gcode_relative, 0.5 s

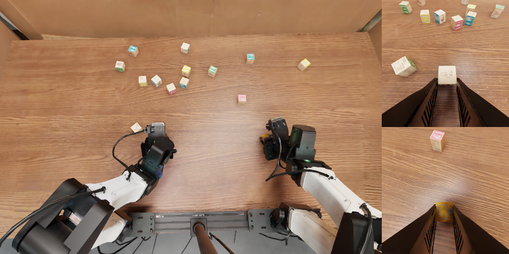R 272 -247 35, 59 16 -79, 26 -96 1, 29. L 290 135 37, 76 -1 -65, 0 -100 2, 29. Camera 66 33 790, 32 -1 -95, -3 -100 0

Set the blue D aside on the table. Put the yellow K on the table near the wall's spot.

T1 G91 G1 X-0.2 Y-0.4 Z-2.7 A0.0 B-0.1 C0.6 S56.2
T2 G91 G1 X-0.4 Y0.1 Z-2.4 A0.0 B0.0 C0.0 S18.3
